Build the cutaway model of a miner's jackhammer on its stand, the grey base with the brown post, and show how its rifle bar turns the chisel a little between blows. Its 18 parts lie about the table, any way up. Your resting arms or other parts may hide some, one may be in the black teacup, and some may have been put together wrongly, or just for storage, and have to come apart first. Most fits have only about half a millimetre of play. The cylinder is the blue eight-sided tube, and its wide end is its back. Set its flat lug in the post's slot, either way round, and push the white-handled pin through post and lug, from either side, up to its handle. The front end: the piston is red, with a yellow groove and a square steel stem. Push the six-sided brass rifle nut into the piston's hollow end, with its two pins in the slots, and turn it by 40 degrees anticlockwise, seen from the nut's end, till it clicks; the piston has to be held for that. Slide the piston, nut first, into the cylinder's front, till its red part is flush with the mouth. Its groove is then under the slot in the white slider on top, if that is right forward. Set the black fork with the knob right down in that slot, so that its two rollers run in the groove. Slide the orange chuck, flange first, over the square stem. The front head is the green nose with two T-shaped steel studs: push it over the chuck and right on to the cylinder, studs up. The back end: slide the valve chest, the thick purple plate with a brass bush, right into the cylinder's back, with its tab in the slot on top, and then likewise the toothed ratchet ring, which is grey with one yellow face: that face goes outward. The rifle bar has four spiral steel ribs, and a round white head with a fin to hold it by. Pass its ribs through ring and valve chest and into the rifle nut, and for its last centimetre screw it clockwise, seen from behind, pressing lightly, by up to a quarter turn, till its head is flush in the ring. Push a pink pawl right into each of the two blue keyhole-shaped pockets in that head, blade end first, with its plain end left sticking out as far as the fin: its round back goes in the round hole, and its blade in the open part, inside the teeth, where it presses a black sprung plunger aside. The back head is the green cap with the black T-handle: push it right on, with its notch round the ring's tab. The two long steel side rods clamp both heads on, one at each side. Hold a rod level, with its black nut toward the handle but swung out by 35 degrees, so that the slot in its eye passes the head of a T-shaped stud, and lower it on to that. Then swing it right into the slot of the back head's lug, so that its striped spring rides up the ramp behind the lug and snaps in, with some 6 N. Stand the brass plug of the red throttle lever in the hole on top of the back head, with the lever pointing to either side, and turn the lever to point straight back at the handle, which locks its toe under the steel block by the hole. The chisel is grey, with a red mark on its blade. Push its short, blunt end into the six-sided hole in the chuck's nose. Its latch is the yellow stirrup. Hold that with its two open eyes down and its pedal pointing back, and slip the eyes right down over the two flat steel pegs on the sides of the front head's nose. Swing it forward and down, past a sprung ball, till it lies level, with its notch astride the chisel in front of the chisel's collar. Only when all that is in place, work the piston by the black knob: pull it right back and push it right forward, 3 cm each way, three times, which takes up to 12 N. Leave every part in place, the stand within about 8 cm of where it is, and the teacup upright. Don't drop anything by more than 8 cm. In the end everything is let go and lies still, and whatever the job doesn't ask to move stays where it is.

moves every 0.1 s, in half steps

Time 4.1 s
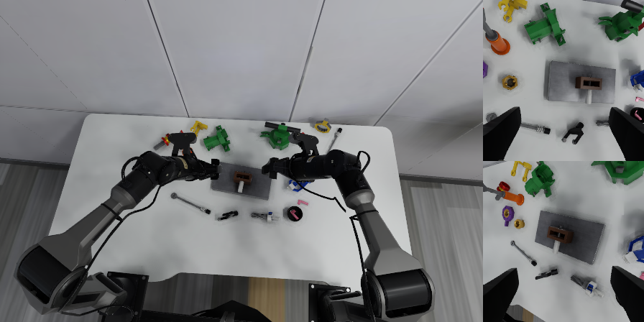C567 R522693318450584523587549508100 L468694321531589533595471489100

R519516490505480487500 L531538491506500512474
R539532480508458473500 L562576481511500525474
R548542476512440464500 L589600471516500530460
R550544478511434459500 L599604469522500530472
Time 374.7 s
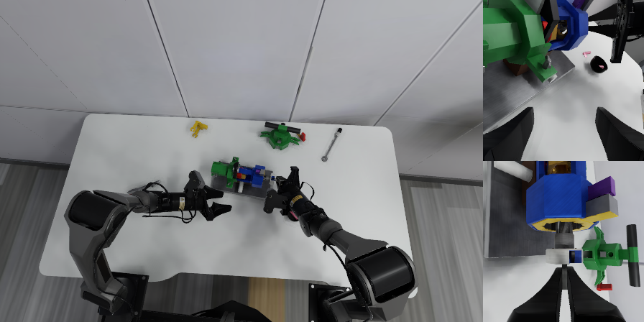C567 R526722323471563572514429569005 L483727305588545514539447425070

R480500508
R482500508
R480500508
R480500508
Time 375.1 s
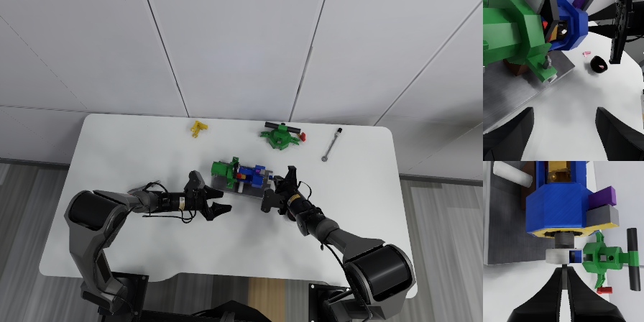C567 R524722323471563572514429569005 L483727305588545514539447425070

R482500506
R487500505
R491500504
R491500504
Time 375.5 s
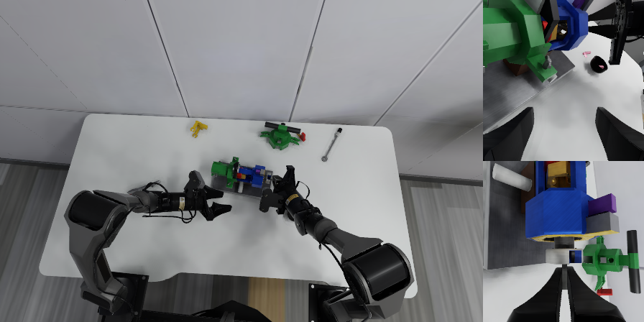C567 R523722323471563572514429569005 L483727305588545514539447425070

R491500504
R491500504
R493500505
R493500505
R491500504
R491500504
R493500505
R493500505
R493500505
R493500505
R493500505
R493500505
R493500505
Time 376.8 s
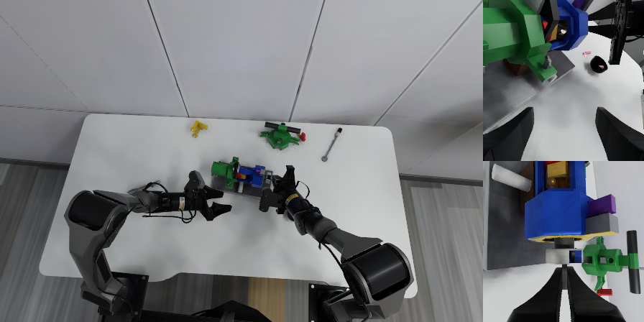C567 R523722324471563572514429569005 L483727305588545514539447425070

R493500505
R493500503
R493500503
R495500503
R495500503
R493500503
R495500503
R495500503
R495500503
R495500503 L466494476521506509500
R495500503 L434490454542510516500
R495500503 L432488446559514521500
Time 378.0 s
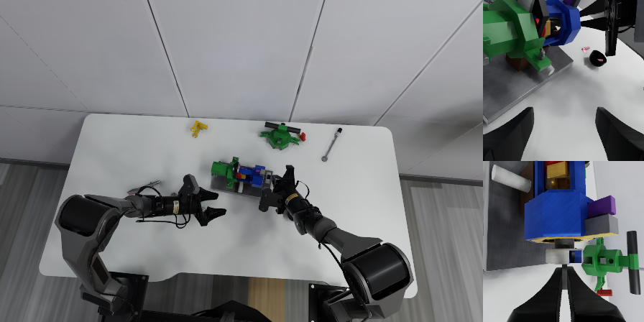C567 R523722324471563572514429569005 L478725301587547517538458418070

R495500503 L447490453565516523500
R495500503 L469490475567516523500
R496500501 L481494485568514526500
L491498496566514527500
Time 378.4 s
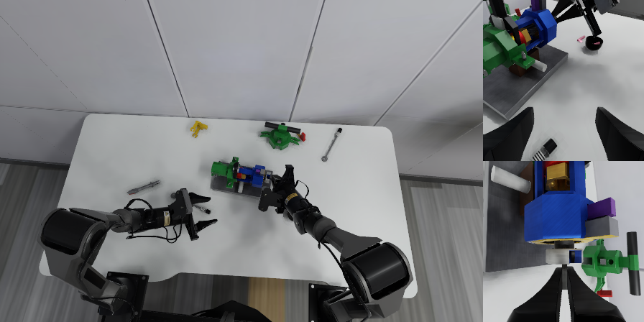C567 R523722324471563572514429569005 L473723297583548526532496405070

L496500499565514529500
L503500505565514529500
L506502510565514531500
L511502515562514532500
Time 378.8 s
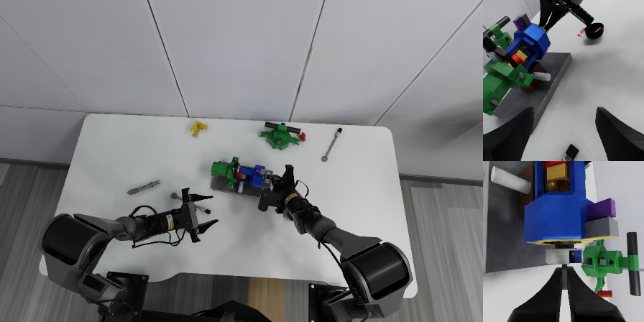C567 R522722324471563572514429569005 L474722298579548537520536409070

L513502517562514534500
L520504519560514536500
L525504524560514536500
L535504528560514536500
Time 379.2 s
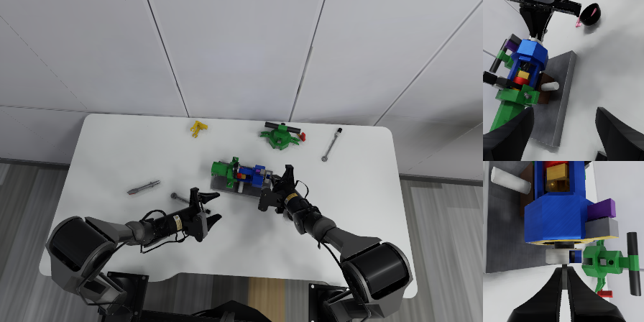C567 R522722324471563572514429569005 L479721301575547546503568426070

L540508532559514538500
L552514532557514539500
L560520532556512541500
L578528538556512541500
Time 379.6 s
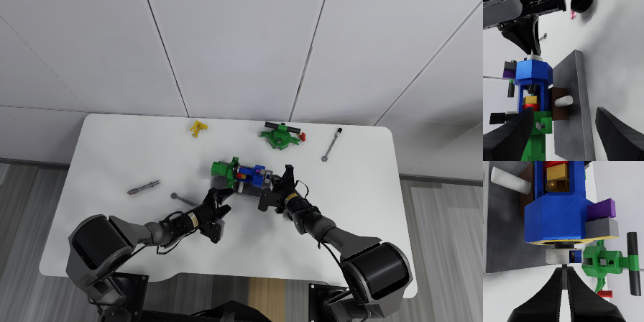C567 R522722324471563572514429569005 L489722306571545555481587454070

L591534541557512539500
L563528531537508527500
L528516514519502515500
L505508503505500505500
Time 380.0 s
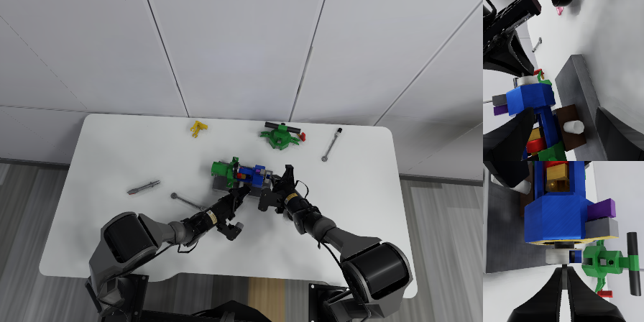C567 R522722324471563572514429569005 L498726311568543560466590474070

L500506502
hold
hold
hold
hold
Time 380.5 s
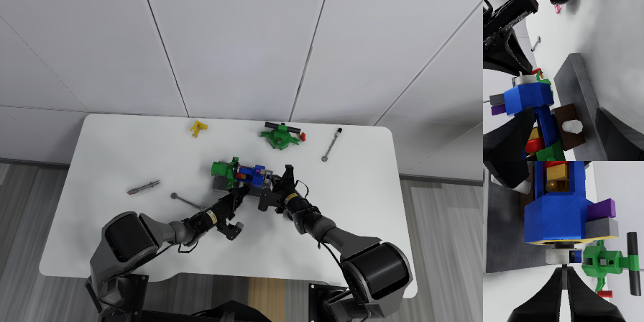C567 R522722324471563572514429569005 L498727311567543560466590474070

hold
hold
hold
R498500500
R498500500498500498496
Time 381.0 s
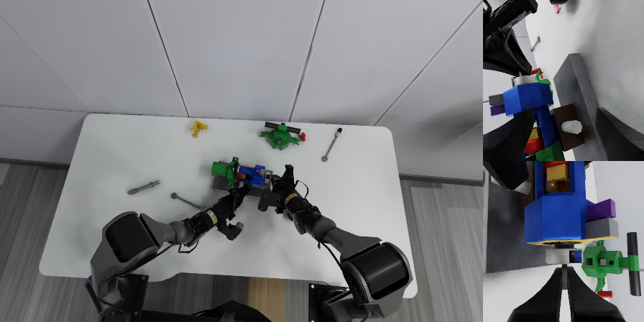C567 R522722324471563572514429569005 L498727311567543560466590474070

R498502500497500495496
R498502500495500495496
R500502498495502495496
R500502498495502495496
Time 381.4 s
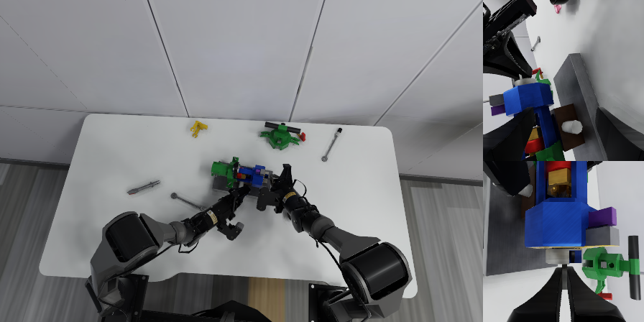C567 R521722324472565571512429570005 L498727311567543560466590474070

R503502497495502495496
R503502497
R503502497
R503502497
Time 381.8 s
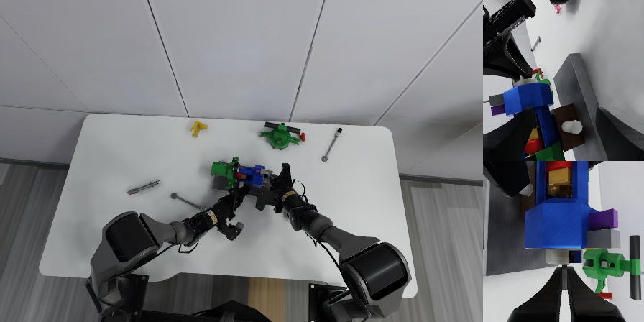C567 R521722324473566570511430570005 L498727311567543560466590474070

R503502497
R503502497
R503502497
R503502497
R503502497
R503502497
R503502497
R503502497
R503502497
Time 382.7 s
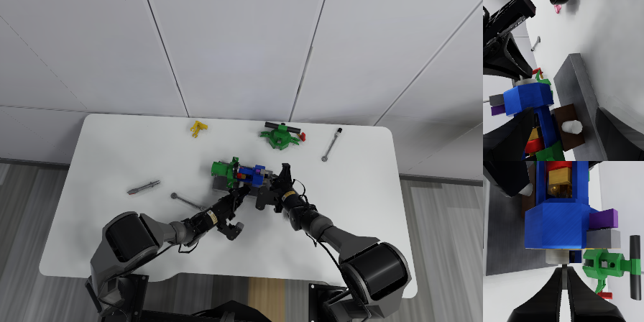C567 R521722324474566570511430571005 L498727311567543560466590474070

R503502497
R503502497
R503500497
R503502497
R503502497
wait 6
R496502499
R490502500502500498496
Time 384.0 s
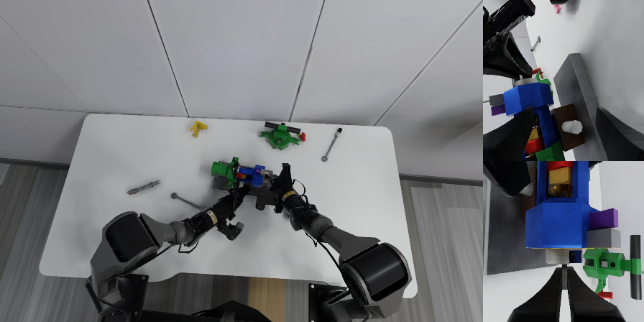C567 R521722324474567570511430571005 L498727311567543560466590474070

R487502501
R487500503
R487500505
R484500507
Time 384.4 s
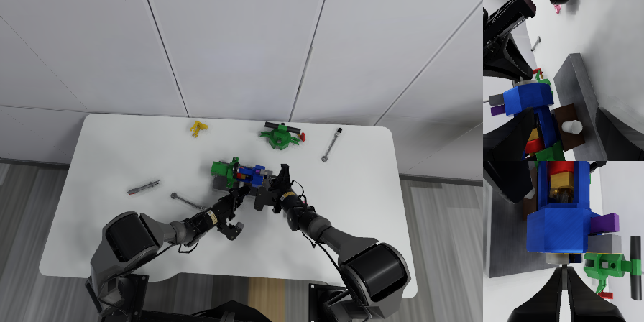C567 R520722324474567570512430571005 L498727311567543560466590474070

R486500507
R488502506
R491502504
R491500504
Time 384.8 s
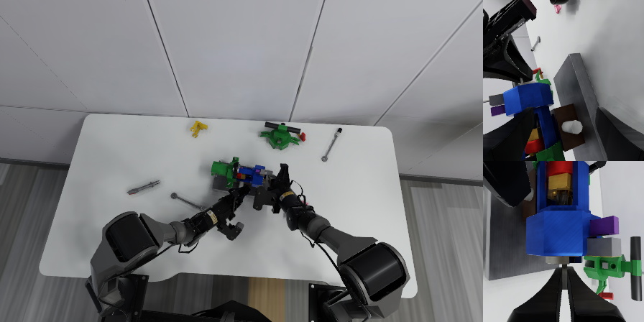C567 R520722324475567570512430571005 L498727311567543560466590474070

R491502504
R491502504
R491500504
R491500504
R491502504
R491502504
R491500504
R491500504
R491502504
R491502504
R491502504
R491500504
R491500504
R491500504
R491500504
R491500502
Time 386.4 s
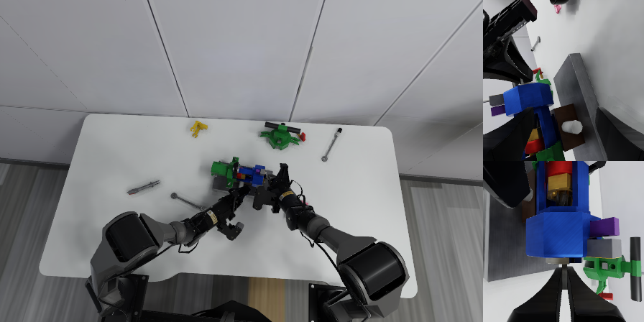C567 R520722324475567570512430571005 L498727311567543560466590474070

R491500502
R493500503
R493500503
R491500502
R493500503
R491502502489498504496
R492502500475498509496
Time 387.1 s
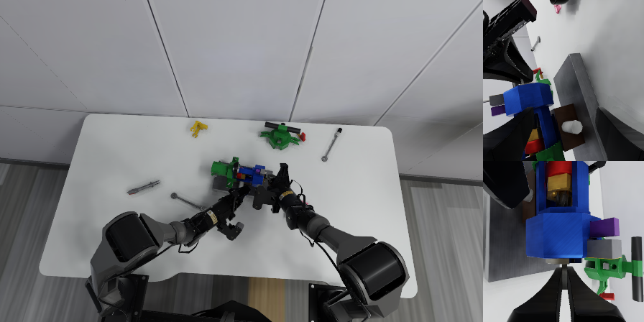C567 R519722324474568568513433573005 L498727311567543560466590474070

R490502500467498511496
R490502498463498508496
R490502500464496506496
R487500501464496506496
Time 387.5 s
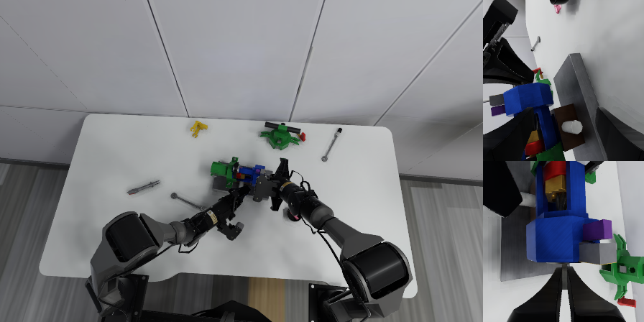C567 R519722324471580553516450585005 L498727311567543560466590474070

R484500500463496508496
R481500502463498510496
R481500502463496508496
R479500501463496508496
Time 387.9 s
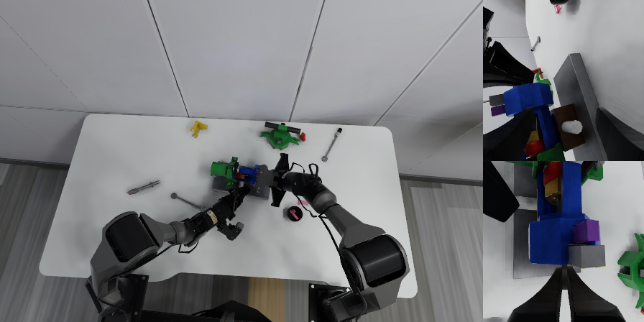C567 R518723323467588534518470594005 L498727311567543560466590474070

R482498500465498509496
R484498500465498509496
R485498501465498509496
R486498499463500510496
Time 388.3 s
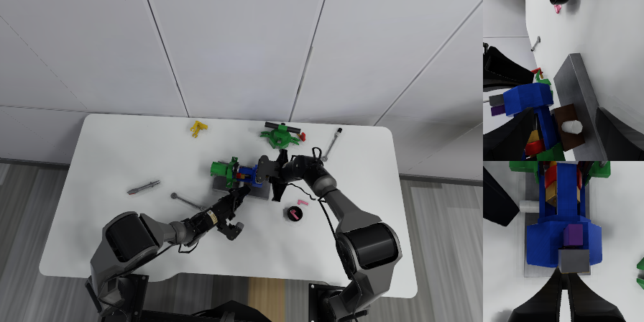C567 R517723323464592515517490598005 L498727311567543560466590474070

R485498501474502508496
R485498501487502505496
R485498503495502505496
R485498503
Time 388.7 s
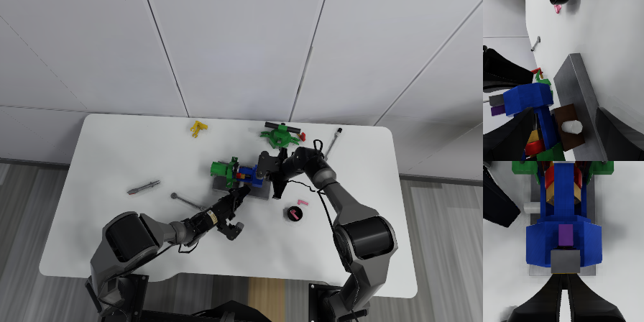C567 R517723323463593508517499599005 L498727311567543560466590474070

R485498503
R485498503
R485498503
R485498503
R487498503
R487498503
R491500502
R498500502500500502496
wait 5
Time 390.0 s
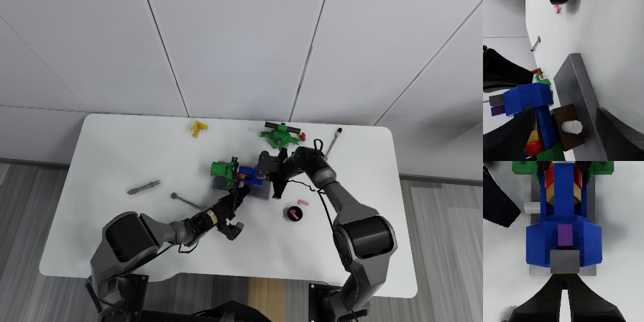C567 R517723323463592507517499599005 L498727311567543560466590474070

hold
hold
R498500500500502500523
R498500502500500500523
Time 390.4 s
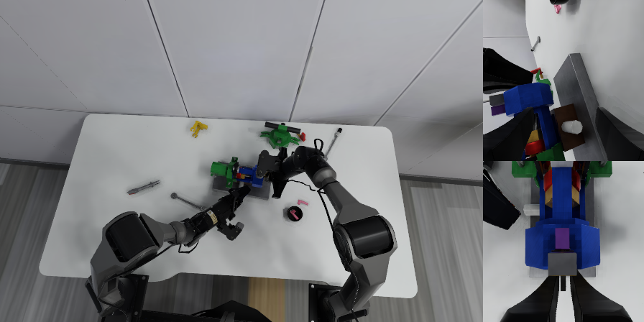C567 R517722323461592508517499598018 L498727311567543560466590474070

R500502500500500500516
R506506493
R506506493
R506506493
R506506493
R506506493
R506506493
R506506493
R504506493
R504506493
R504506493
R504506493
R504506493
R504506493
R503506495
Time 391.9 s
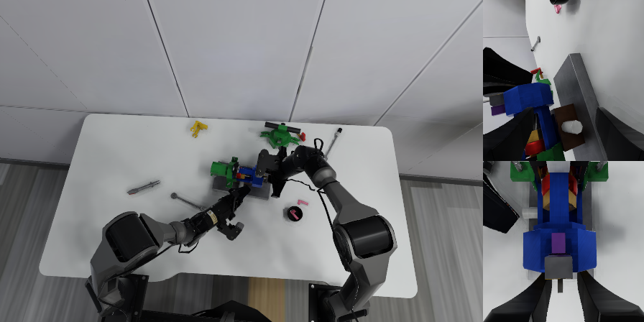C567 R516722324461592508518499598027 L498727311567543560466590474070

R503504495
R503504497
R503504497
R505504497
R503504497
R503502497
R503504497
R503504497
R505504497
R503504497
R529468488498502498500
R554432479499504496500
R589458459501512488500
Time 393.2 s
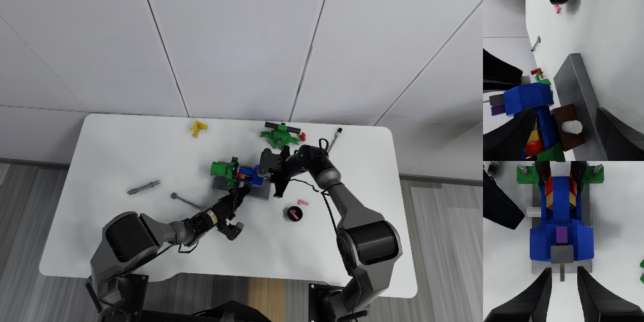C567 R520717322461592510519498598027 L498727311567543560466590474070

R618504440501522478500
R631546429500526473506
R632560431502528472506
R630558433506528473500
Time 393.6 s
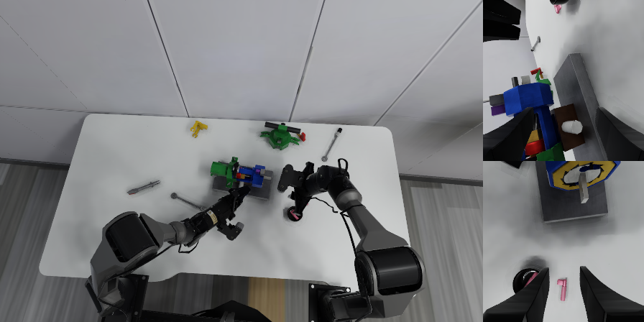C567 R539722309475596513532496595032 L498727311567543560466590474070

R628554432508528473500
R588534456506518481500
R549514482505508489500
R520500500506502493500
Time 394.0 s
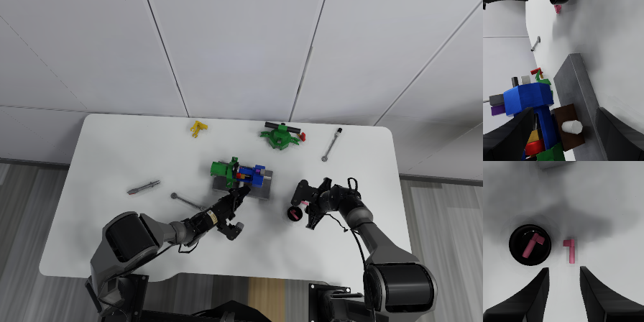C567 R551728302485597517541491591032 L498727311567543560466590474070

R512496503
R510496500
R510498500
R509498498
R509498498
R508498500
R508498500
R508498500
R508498500
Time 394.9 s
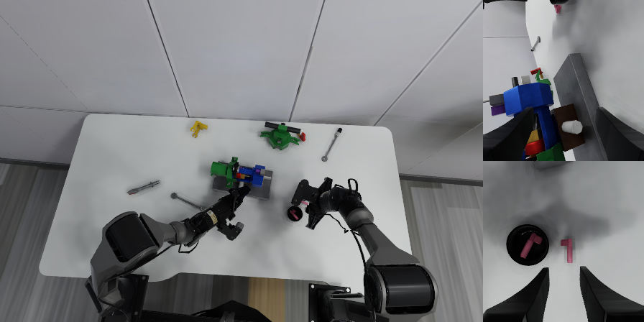C567 R551728303485597518542490590032 L498727311567543560466590474070

R508498500
R506498499
R506498499
R504500499
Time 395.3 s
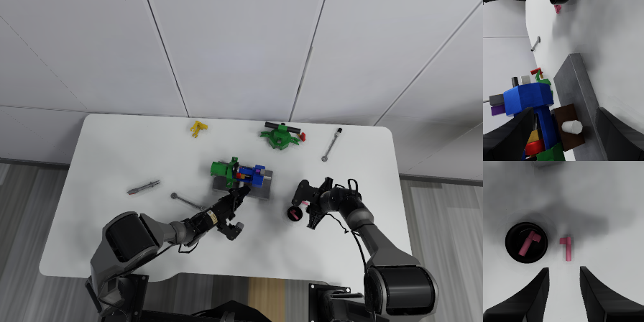C567 R552728303486597518541489591032 L498727311567543560466590474070

hold
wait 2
R503516505500500500489
R504532511500500500489
R503540515500500502494
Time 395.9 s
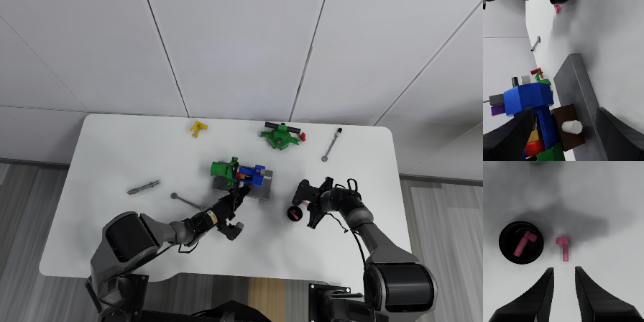C567 R553730304487597520541487590022 L498727311567543560466590474070

R501544513
R498538510
R497526503
R498522502
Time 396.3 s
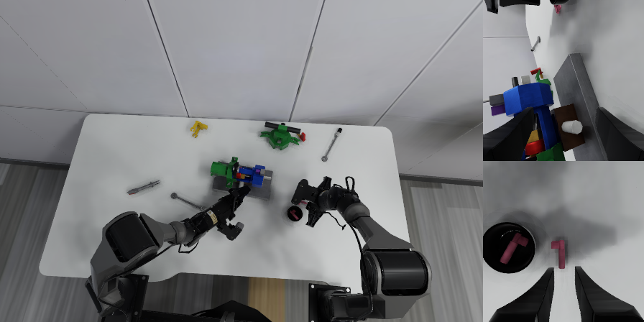C567 R553734306486597520540487591022 L498727311567543560466590474070

R496522499
R496524499
R496524501
R494524501
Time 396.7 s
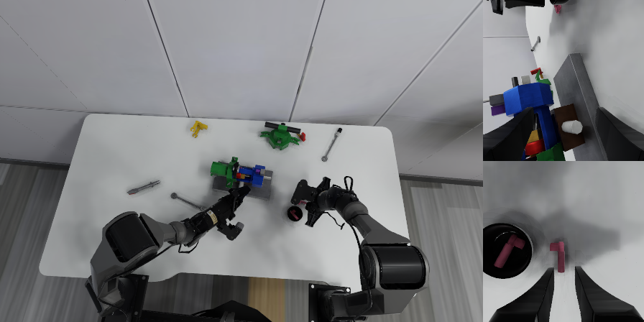C567 R553737306486597520541487590022 L498727311567543560466590474070

R494526501
R494520499
R495514497
R495510495
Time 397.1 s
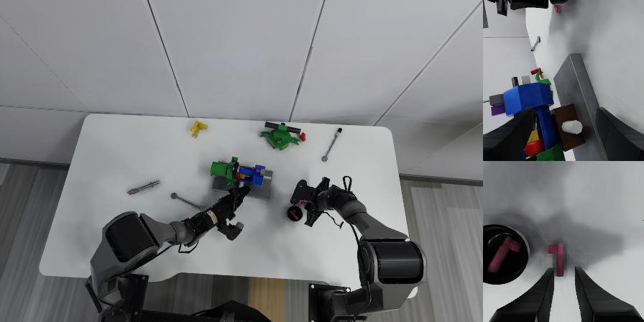C567 R553738307486597520541487590022 L498727311567543560466590474070

R495508495
R495508495
R495510495
R495508495
R495508495
R495508497
R495508495
R495508495
R495508495
R495508495
R495508495
R497508497
R497506497
hold
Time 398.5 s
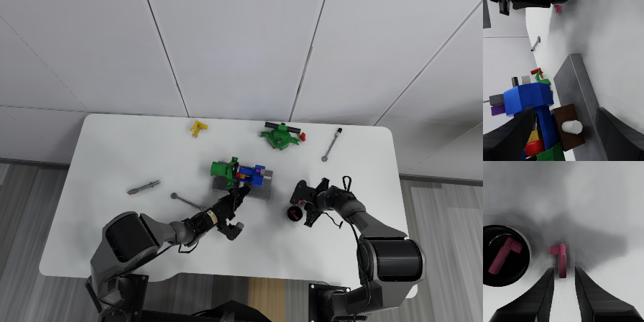C567 R553739306486597519541488590022 L498727311567543560466590474070

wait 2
R498504500
R498508500
R500510500
R500510500
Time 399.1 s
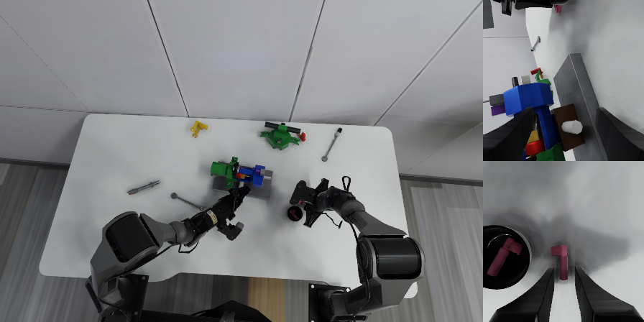C567 R552740306486597519541489590022 L498727311567543560466590474070

R500508502
R500500500
hold
hold
hold
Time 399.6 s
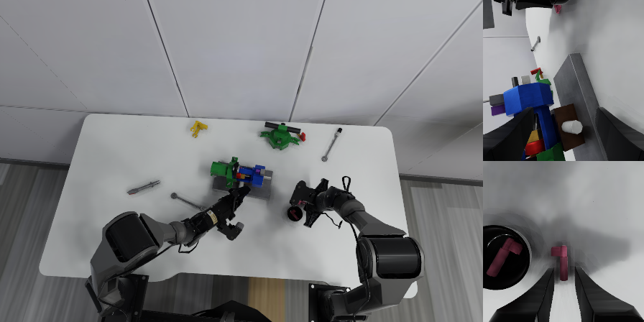C567 R552740306486597519541489591022 L498727311567543560466590474070

R500500500500500500478
R500500500500500500478
R500500500500500500492
R500500500500500500494
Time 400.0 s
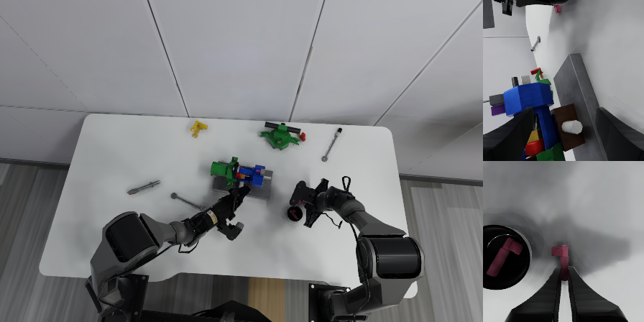C567 R552741306486597519541489591007 L498727311567543560466590474070

R500500500500500500494
R500500500500500500494
hold
hold
hold
hold
R500500500500500500507
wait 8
R492466506498496500500
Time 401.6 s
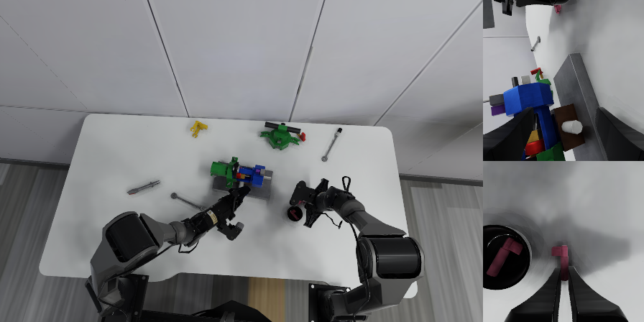C567 R552740306486597519541489590007 L498727311567543560466590474070

R484432515498494502500
R447414545492476508500
R414412571488460516500
R401430568490458516500
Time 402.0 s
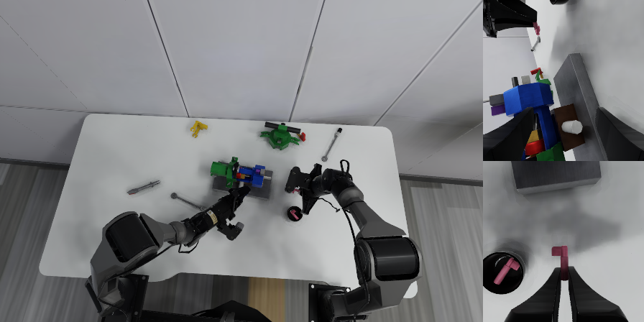C567 R544729315479597514530493595007 L498727311567543560466590474070

R401452547488466516500
R434476518492480510500
R468488505495490505500
R490494498498496502500
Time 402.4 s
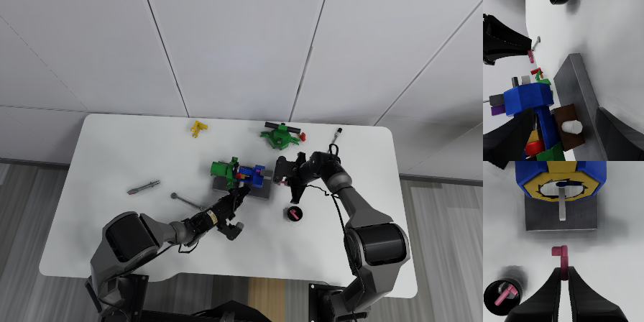C567 R534725320473596507519498598007 L498727311567543560466590474070

R496494499
R498492502
R498492502
R498492502
R498494502
R498494502
R498494500
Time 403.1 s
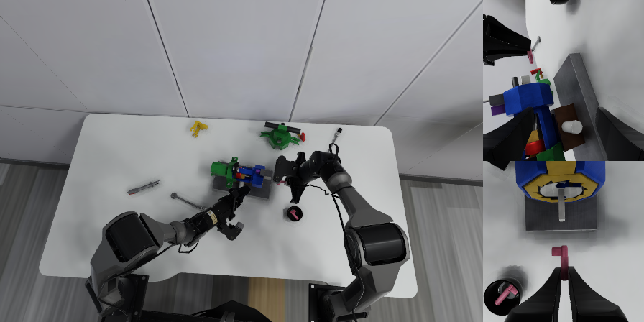C567 R533725320473596507519498598007 L498727311567543560466590474070

R500496500
R500496500
R500496500
R500496500
R500496500
R500496502
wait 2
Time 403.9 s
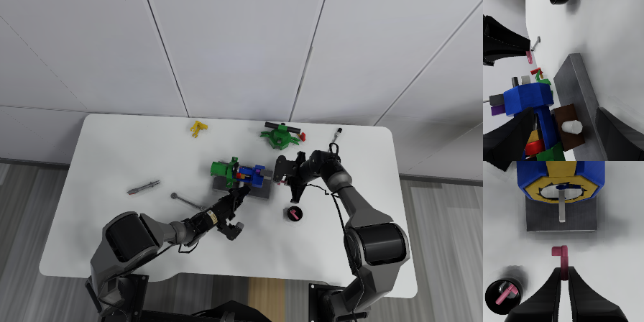C567 R533725320472596507519498598007 L498727311567543560466590474070

hold
hold
R494502501496496501500
R487504501493494503500
R482506500494494501500
